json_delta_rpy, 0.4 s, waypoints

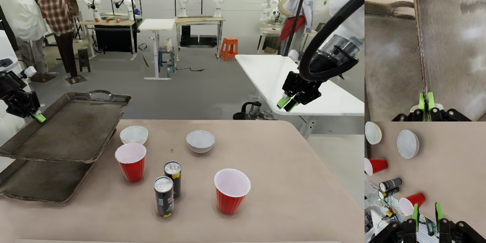R 486 -359 252, -9 54 -84, 13 -83 -55, 30. L 514 457 174, -3 -53 -85, -5 -85 53, 4. Camera -90 -35 569, 83 0 -55, 0 -100 1

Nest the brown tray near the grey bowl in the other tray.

{"right": {"position": {"x": -14.3, "y": -39.8, "z": -1.4}, "rotation": {"roll": -0.5, "pitch": 0.0, "yaw": 0.1}, "grip": 0.36}, "left": {"position": {"x": 4.9, "y": 56.8, "z": -23.9}, "rotation": {"roll": -0.4, "pitch": 0.0, "yaw": -2.5}, "grip": 0.00}}
